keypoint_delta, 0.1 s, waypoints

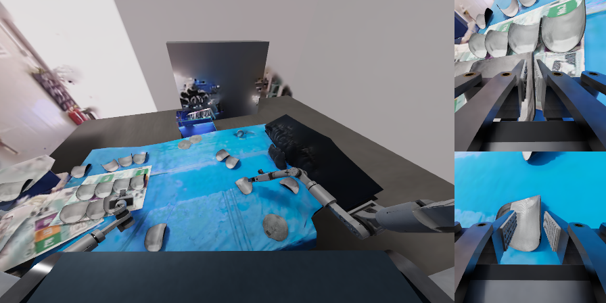R 178 773 534, -52 76 38, 82 32 47, 37. L -652 753 395, -59 62 52, 80 42 42, 9. Base. Camera 869, 0 68 73, 100 0 0

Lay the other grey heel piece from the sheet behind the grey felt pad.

R505461491498500501506501505 L528466487505490512518497522 B500500499
